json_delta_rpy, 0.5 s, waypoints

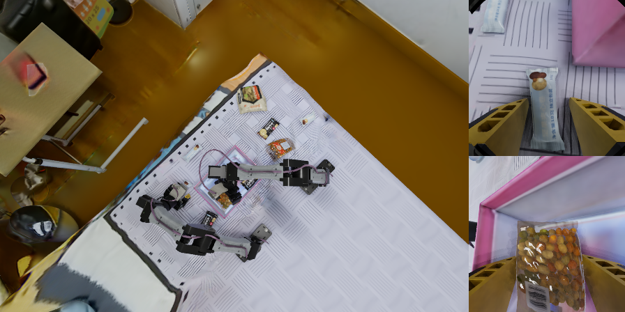R 257 163 56, -36 56 -75, 90 0 -44, 85. L 427 310 17, 4 -57 -82, -99 -11 2, 60. Camera 281 84 1085, 9 -8 -99, -70 -71 0

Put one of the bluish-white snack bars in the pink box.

{"right": {"position": {"x": -3.0, "y": 5.6, "z": -17.1}, "rotation": {"roll": 0.5, "pitch": -0.4, "yaw": 0.1}, "grip": 0.79}, "left": {"position": {"x": 2.1, "y": 0.9, "z": -2.3}, "rotation": {"roll": -0.1, "pitch": -0.7, "yaw": 0.7}}}
